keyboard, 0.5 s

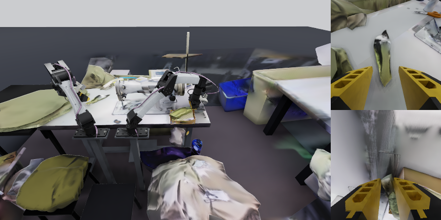R 203 666 908, -11 99 12, 22 14 -97, 25. L -625 651 1009, 57 61 55, 74 -10 -66, 52. Camera 712, 0 61 79, 100 0 0

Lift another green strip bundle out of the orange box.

R> a1 x1 L> a1
